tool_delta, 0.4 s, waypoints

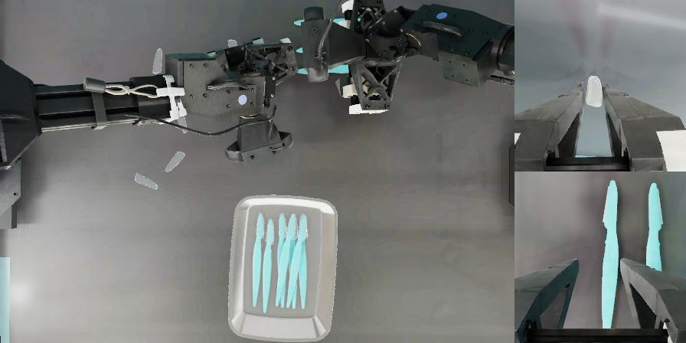R 106 827 164, -34 94 -3, -7 0 100, 27. L -50 842 186, -12 91 39, -96 -2 -26, 12. Camera 870, -2 100 1, 100 2 0

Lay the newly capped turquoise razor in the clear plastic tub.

R503503500500501502501 L497498492503500501488
